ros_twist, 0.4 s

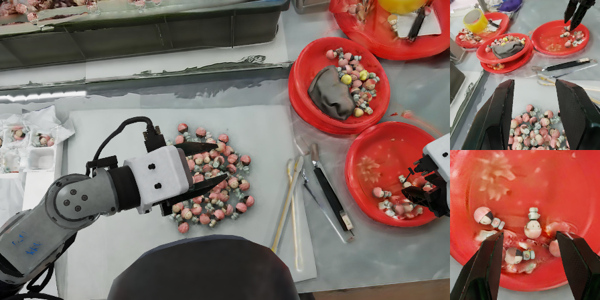R 173 -342 51, 39 13 -91, 26 -96 -3, 42. L 227 -13 206, 20 -91 -37, -97 -12 -21, 33. Camera 98 -4 675, 29 -5 -95, -17 -99 0

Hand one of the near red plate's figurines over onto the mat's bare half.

right_twist: {linear: {x: 0.000, y: 0.000, z: -0.009}, angular: {x: -0.01, y: 0.03, z: 0.00}}
right_gripper: {position: 0.042}
left_twist: {linear: {x: 0.009, y: -0.034, z: 0.008}, angular: {x: 0.03, y: -0.02, z: -0.13}}
left_gripper: {position: 0.032}
